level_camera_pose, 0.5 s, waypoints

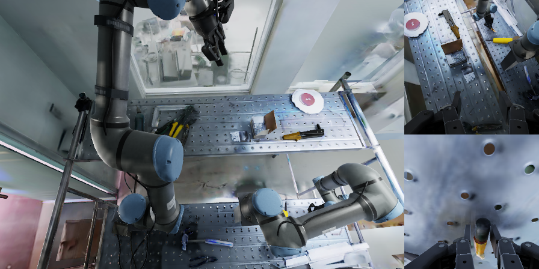R 745 1510 125, -42 88 -22, 46 0 -89, 26. L 68 493 551, 45 88 -14, -30 0 -95, 50. Camera 1531, 0 89 46, 100 0 0
R686878281458588478546500411026 L517623388545588486470500405050

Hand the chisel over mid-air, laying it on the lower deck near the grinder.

R686871281459589479546500411040
